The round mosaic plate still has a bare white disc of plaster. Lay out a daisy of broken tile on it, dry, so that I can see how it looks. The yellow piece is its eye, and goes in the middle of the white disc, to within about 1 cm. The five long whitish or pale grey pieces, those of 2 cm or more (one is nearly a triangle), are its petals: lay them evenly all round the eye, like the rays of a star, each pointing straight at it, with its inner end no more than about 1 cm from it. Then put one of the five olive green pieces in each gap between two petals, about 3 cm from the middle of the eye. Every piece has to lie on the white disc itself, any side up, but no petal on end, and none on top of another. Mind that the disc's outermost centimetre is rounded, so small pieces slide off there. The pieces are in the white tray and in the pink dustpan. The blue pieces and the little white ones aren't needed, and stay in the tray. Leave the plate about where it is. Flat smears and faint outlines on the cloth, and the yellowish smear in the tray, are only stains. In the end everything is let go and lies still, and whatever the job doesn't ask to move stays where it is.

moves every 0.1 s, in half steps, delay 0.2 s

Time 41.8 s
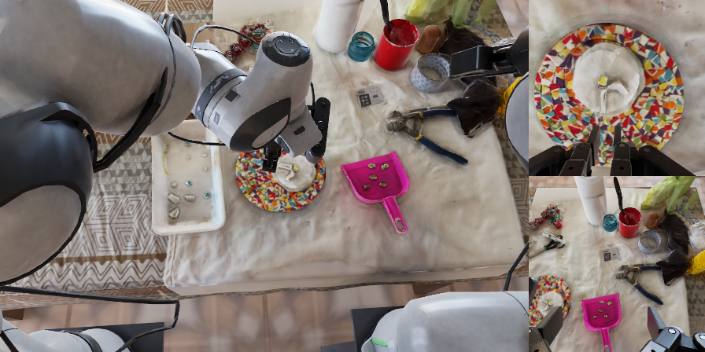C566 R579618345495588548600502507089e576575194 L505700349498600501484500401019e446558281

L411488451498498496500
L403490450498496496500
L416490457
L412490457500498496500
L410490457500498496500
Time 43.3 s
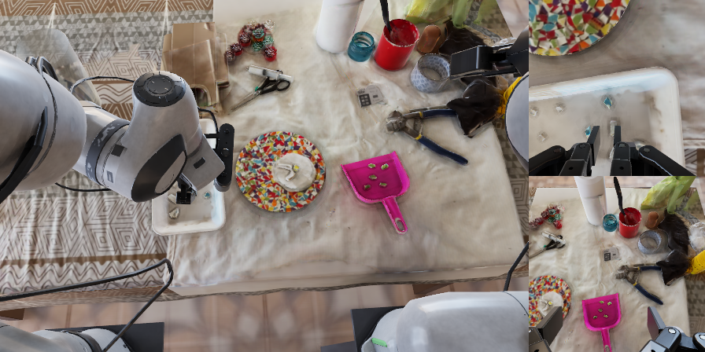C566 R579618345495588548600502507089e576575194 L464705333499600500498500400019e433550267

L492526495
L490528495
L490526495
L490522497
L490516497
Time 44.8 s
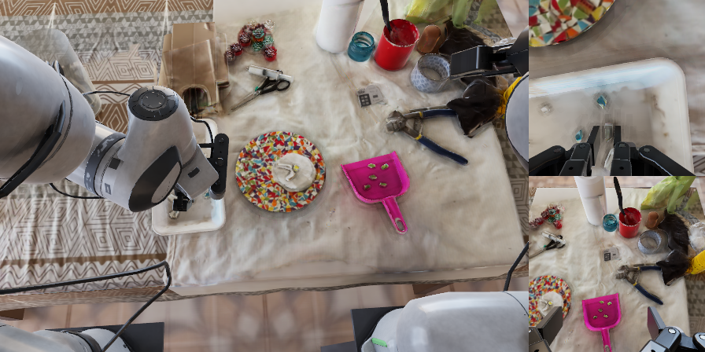C566 R579618345495588548600502507089e576575194 L462711332500600500496500400019e434552273

L502508498
hold
hold
hold
hold
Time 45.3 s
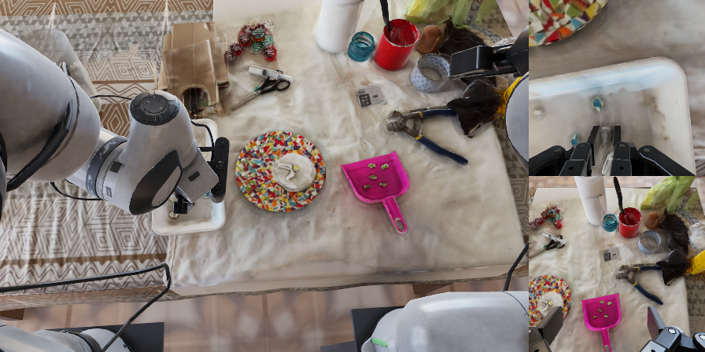C566 R579618345495588548600502507089e576575194 L463713332500600499495499400019e435552275

L502498502500498500481
L502498502500498500481
L502498502500498500484
L502498502500498500493
L502498502500498500493
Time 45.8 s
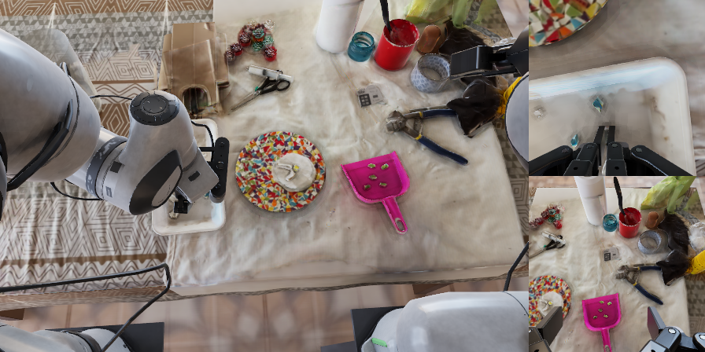C566 R579618345495588548600502507089e576575194 L463713332500600499495499400007e435552275

L502498502500498500493
hold
hold
hold
hold
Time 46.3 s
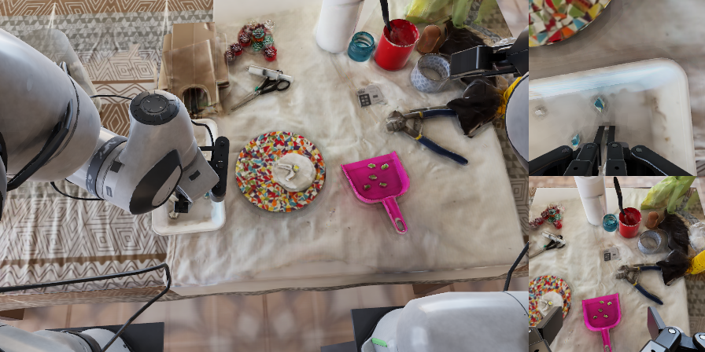C566 R579618345495588548600502507089e576575194 L463713332500600500496500400007e435552275

L497486492
L493474487498502502493
L493466487
L493458487
L497444488
L497432486
L525428492498494500493
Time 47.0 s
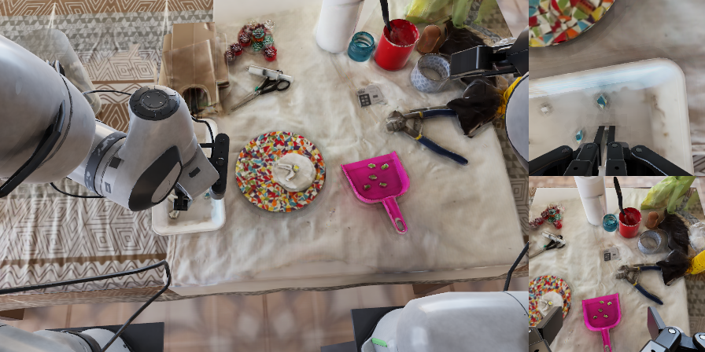C566 R579618345495588548600502507089e576575194 L462710333500600500496500400007e434551272

L550426501500486500493
L576444508498482500493
L593464514498482498493
L601482514496482498493
L603496517496482498493
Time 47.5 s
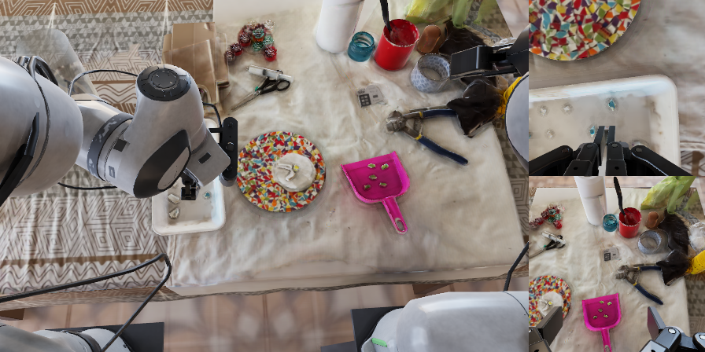C566 R579618345495588548600502507089e576575194 L468700335499600501502501400007e433549263

L605506519494482499493
L604510521494482499493
L604512525494484501493
L604514527494484501493
L602514529494484501493
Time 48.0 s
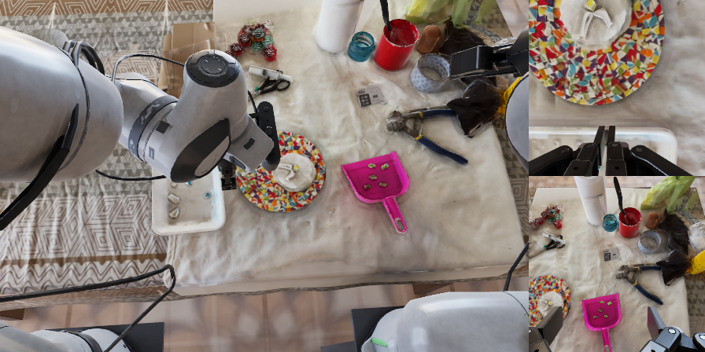C566 R579618345495588548600502507089e576575194 L488697339500600502515502401007e437551268

L602514529496484502493
L602512529496484502493
L602512527496484502493
L604512527496484502493
L604514527496484504493
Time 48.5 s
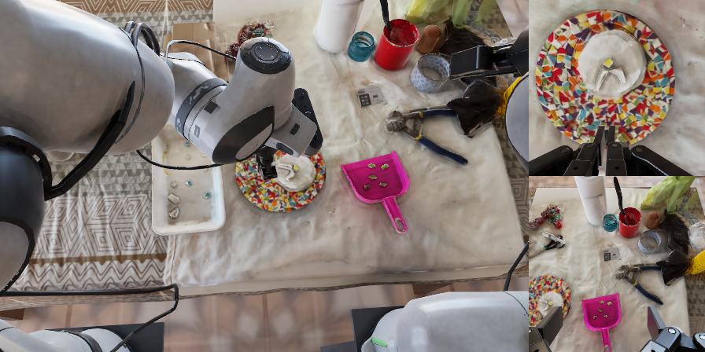C566 R579618345495588548600502507089e576575194 L504697344501600502524501403007e443555276

L598514526496484504493
L588518525496482504493
L578522522496480502493
L552522517496486504493
L533524511498490504493
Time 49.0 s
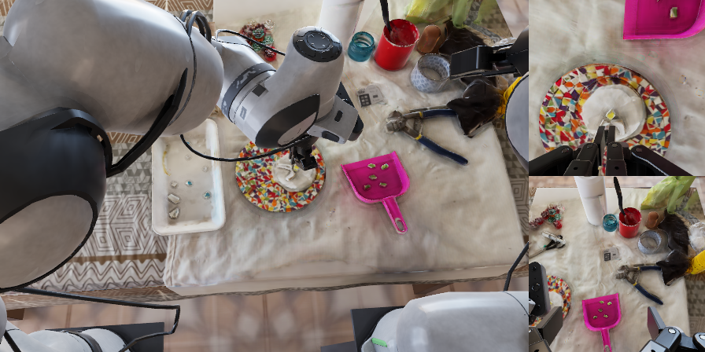C566 R579618345495588548600502507089e576575194 L521697349501600501535501406007e450560283

L517526508498494504493
L508530503
L504536500
L504538498
L506538499
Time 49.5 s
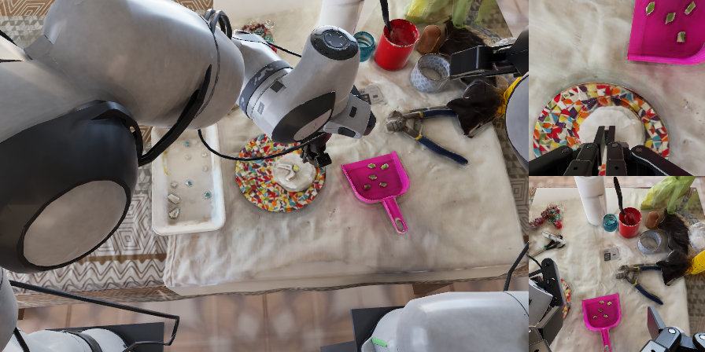C566 R579618345495588548600502507089e576575194 L526700351501600500541500409007e453564287

L510530501
L510520503
L510514503
L510510503
L510510503
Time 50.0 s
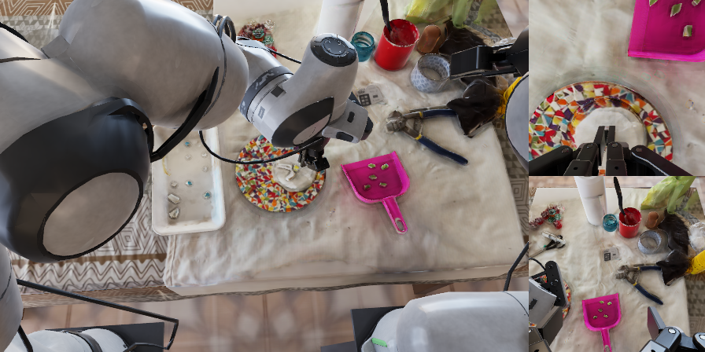C566 R579618345495588548600502507089e576575194 L525704350500600499541499409007e455565288

L508510501
L508510501
L506514501
L504516500
L500514502
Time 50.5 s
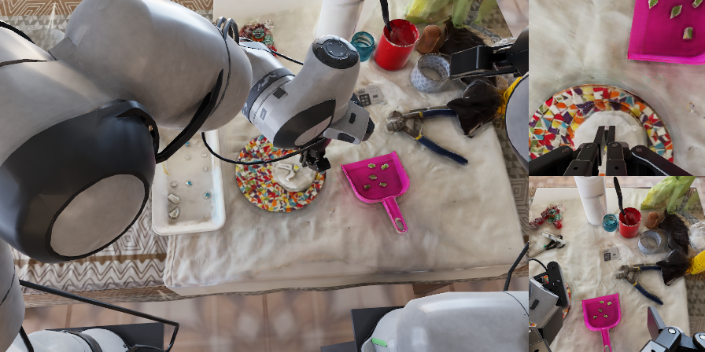C566 R579618345495588548600502507089e576575194 L526705350500600500541500409007e455566289

L500516502
L498516502
L500514502
L500508500
hold
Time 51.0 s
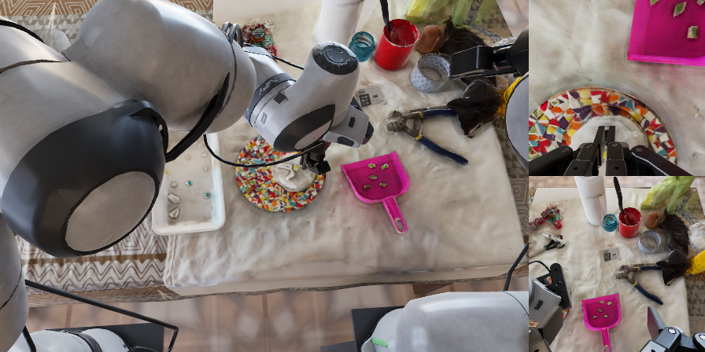C566 R579618345495588548600502507089e576575194 L526708350500600500541500409007e457567290

hold
hold
hold
L498500500500500500514
L498500500500500500513
L498500500500500500513
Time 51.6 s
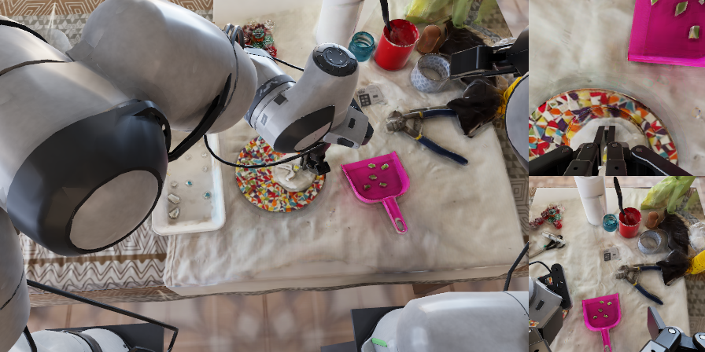C566 R579618345495588548600502507089e576575194 L526708351500600500541500409007e457568290

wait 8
L493486493498502502500
L485474486
L485466486
L486458484
L464448478496514504500
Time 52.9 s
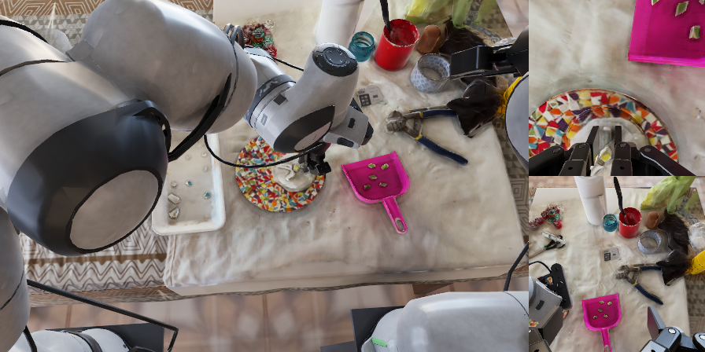C566 R579618345495588548600502507089e576575194 L526708351500600500541500409020e457568290

L443442470496524504500
L417448463496534502500
L398458457496536502500
L386468452496538502500
L410476455496530500500
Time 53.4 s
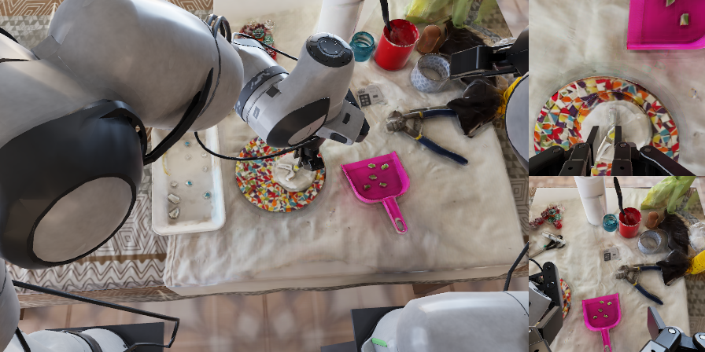C566 R579618345495588548600502507089e576575194 L521702351499600501532501405020e453563286

L414482455496530498500
L414484453496532496500
L406486452496534496500
L424486458496526496500
L422484458498528496500
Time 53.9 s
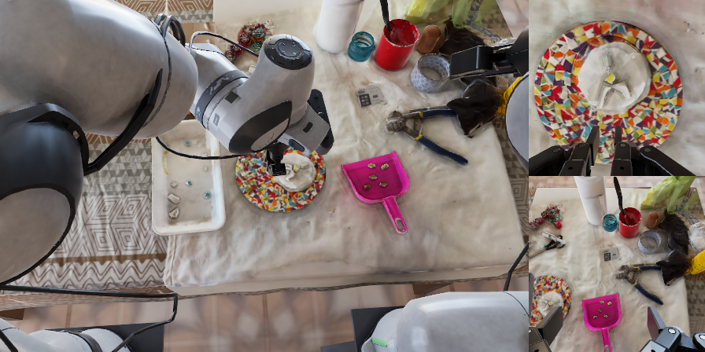C566 R579618345495588548600502507089e576575194 L505700346497600500514500401020e445557281

L420484458498530496500
L410486455498534496500
L426486460498526496500
L422484460498528496500
L420484460498530496500
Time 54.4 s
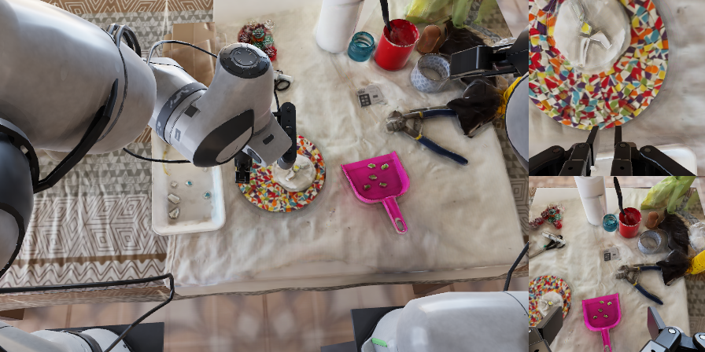C566 R579618345495588548600502507089e576575194 L490700342497600500497500400020e439553275

L410484459498534496500
L425486464498526496500
L419486464500528496500
L415488463500530496500
L405488462500534496500
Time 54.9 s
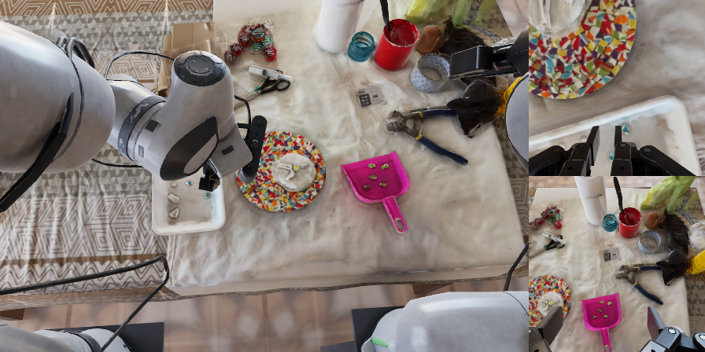C566 R579618345495588548600502507089e576575194 L476700338498600499481499402020e435550268

L423488468500526496500
L427504468500530496500
L435516469500534496500
L439524470500534496500
L450530475500528496500
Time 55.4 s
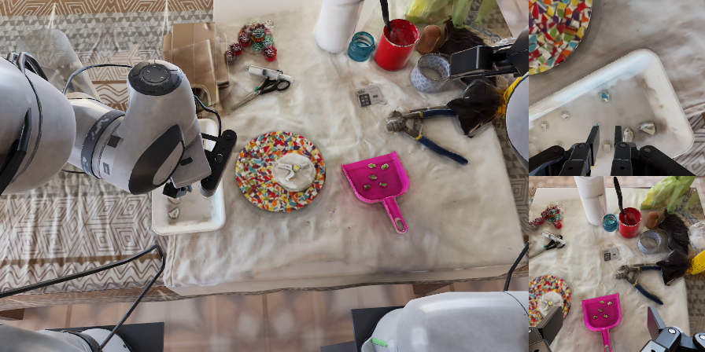C566 R579618345495588548600502507089e576575194 L463701334498600499464499407020e431549263

L464532480500524496500
L479524488500518498500
L489526491498512498500
L492528495498508498500
L492524497
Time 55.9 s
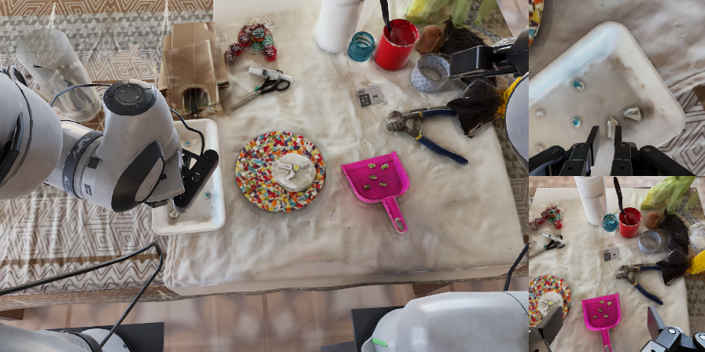C566 R579618345495588548600502507089e576575194 L456705331499600500451500413020e431549264

L492524497
L492522497
L492520499
L490514499
L490508501
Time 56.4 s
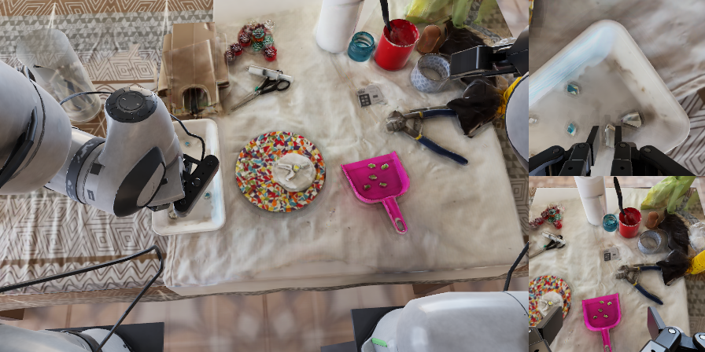C566 R579618345495588548600502507089e576575194 L456709331500600500450500413020e431550269

L492504501
L492502501
L492502501
L492502501
L492506501
L494510501
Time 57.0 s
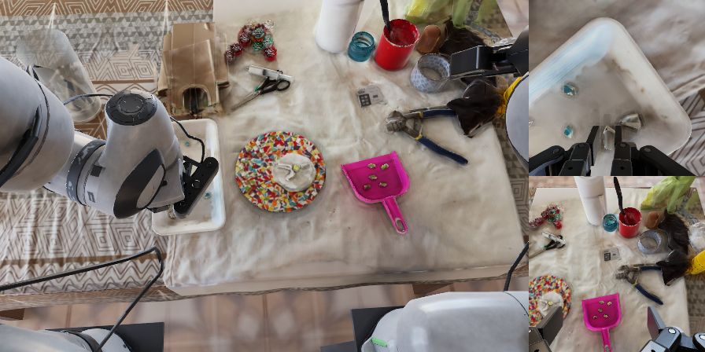C566 R579618345495588548600502507089e576575194 L456710331500600500450500414020e432550270

L498514500
L500516500
L500512500
L502508502
L502504502
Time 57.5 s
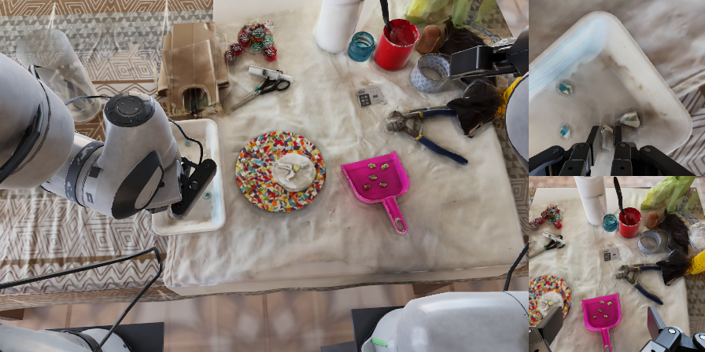C566 R579618345495588548600502507089e576575194 L455712331500600500448500414020e431551272

L502502504
L502500504
L502500504
hold
hold
hold
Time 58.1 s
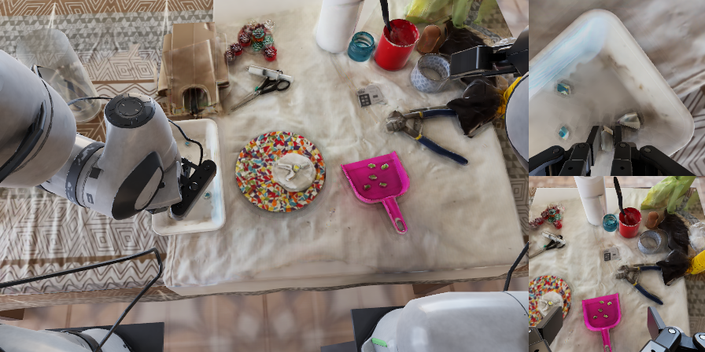C566 R579618345495588548600502507089e576575194 L455713331500600500448500415020e432551273

hold
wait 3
L500500498500498502479
L500500498500498502479
L502500498500498500483
L502500498500498500488
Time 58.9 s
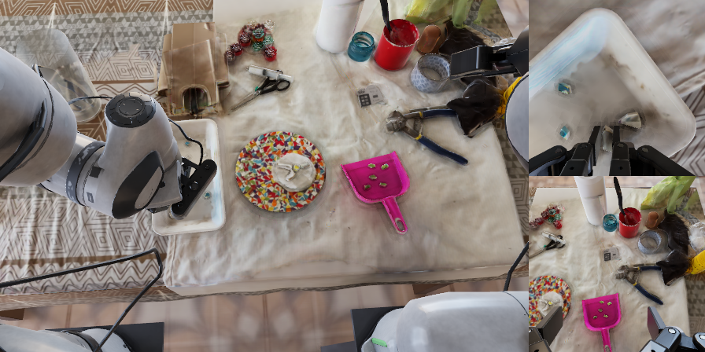C566 R579618345495588548600502507089e576575194 L454713331500600500448500414012e432551273

L504500498500500500488
L504500498500500500488
L502500498
L502500498
hold
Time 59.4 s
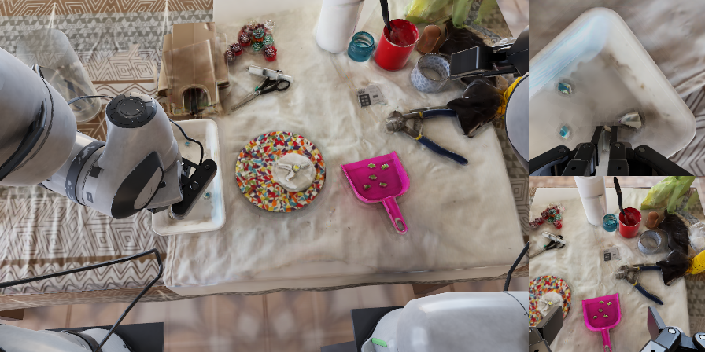C566 R579618345495588548600502507089e576575194 L455713331500600500448500414012e432551273

hold
L497486494
L495474489498500502490
L495464489
L495456489
L499438492
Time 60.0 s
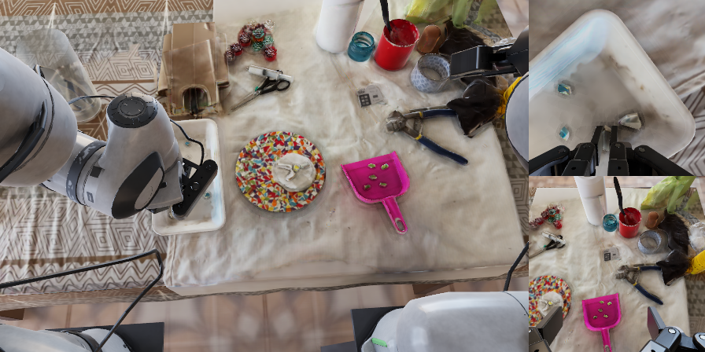C566 R579618345495588548600502507089e576575194 L455713331499600500448499414012e432551272

L503426492
L531424495500508498490
L556426500500514498490
L560442500500514498490
L574460504500514498490
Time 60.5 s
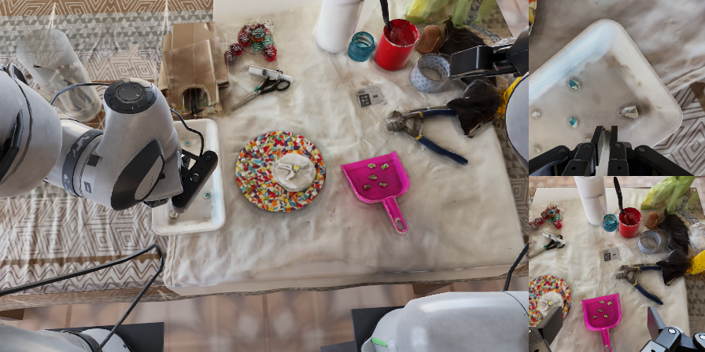C566 R579618345495588548600502507089e576575194 L456704331499600499449499414012e431549264

L582478506498514498490
L592488509498512498490
L574494508496508500490
L577500510496508500490
L581504512496508500490
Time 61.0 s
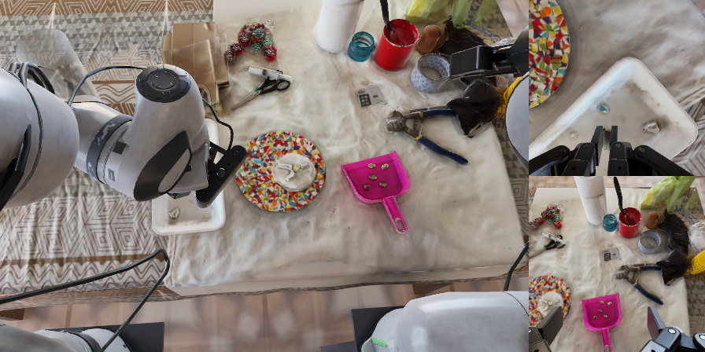C566 R579618345495588548600502507089e576575194 L470698333499600501441501419012e432548260

L591504515496510500490
L573504512496508502490
L575504514496508502490
L579504518496510502490
L589504519498512502490
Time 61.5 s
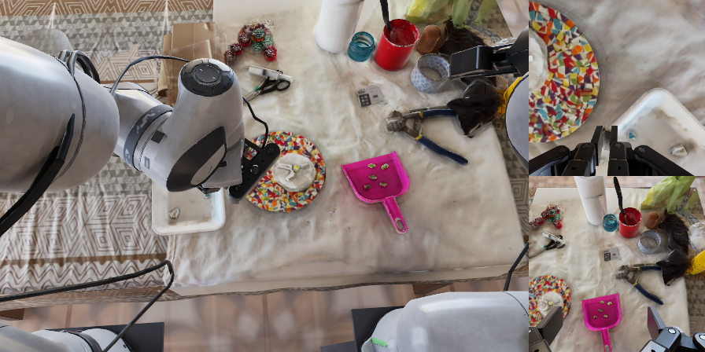C566 R579618345495588548600502507089e576575194 L484698335500600501437501422012e436550266

L571504515498510502490
L577504516498508502490
L579504516498510502490
L591504519498510502490
L573504515498508502490
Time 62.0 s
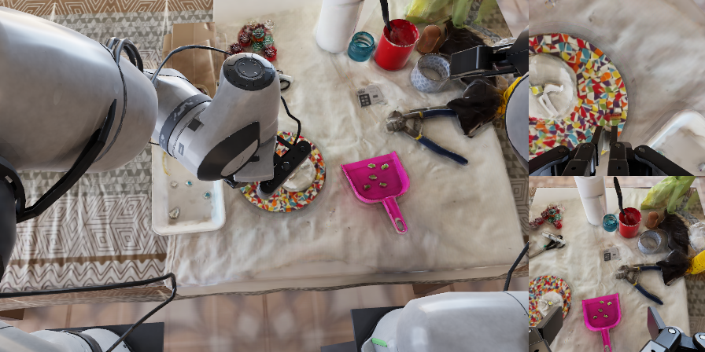C566 R579618345495588548600502507089e576575194 L499698338501600501433501426012e441553272

L577504516496510502490
L581504518496510502490
L590504521498512502490
L594506522498514502490
L589508519498516502490
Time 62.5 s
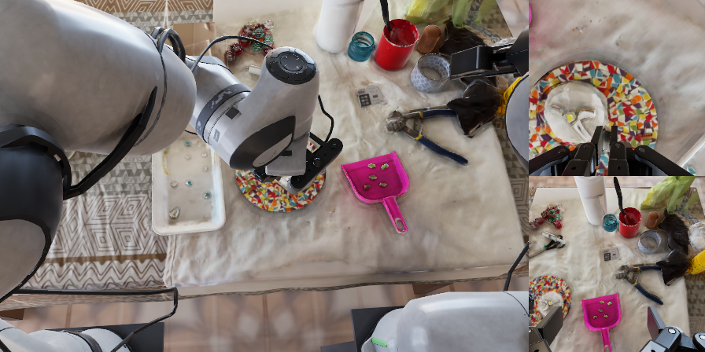C566 R579618345495588548600502507089e576575194 L512698340501600501429501430012e445556278

L565508515498512502490
L541512512498508502490
L521514508
L510520505
L504526502
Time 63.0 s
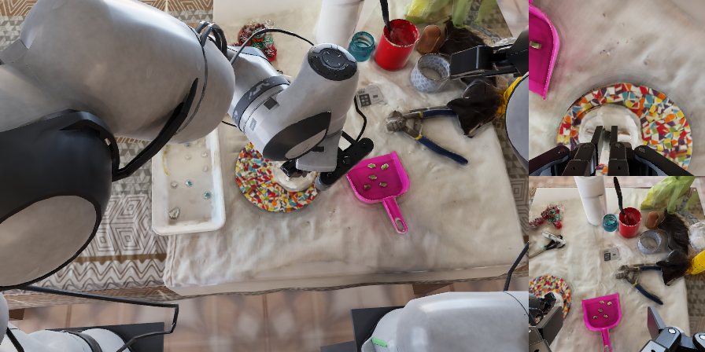C566 R579618345495588548600502507089e576575194 L525699343501600501424501435012e450561283

L504526502
L504526504
L505518507
L507510509
L507504509
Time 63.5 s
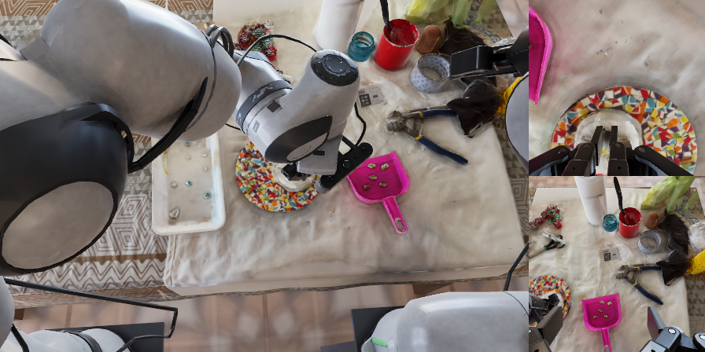C566 R579618345495588548600502507089e576575194 L525703342499600499424499435012e452563286

L507502509
L507500509
L505500509
L505500507
L504508504
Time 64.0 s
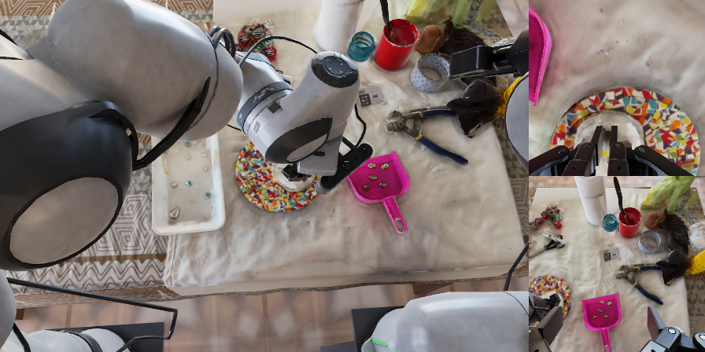C566 R579618345495588548600502507089e576575194 L525704343499600499424499436012e452563287

L502514502
L500514502
L500518500
L500518500
L500514500
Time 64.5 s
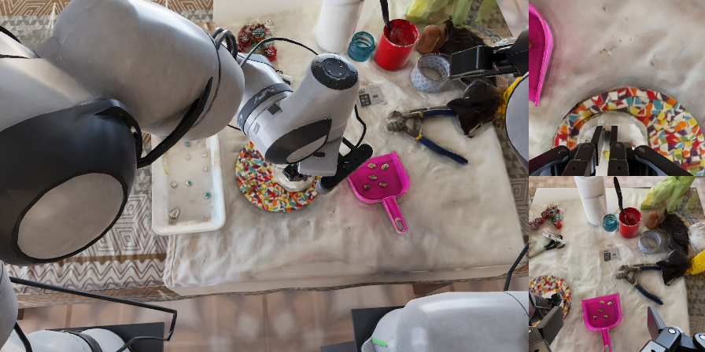C566 R579618345495588548600502507089e576575194 L526706343500600500423500436012e453564288

L500510500
hold
hold
hold
hold
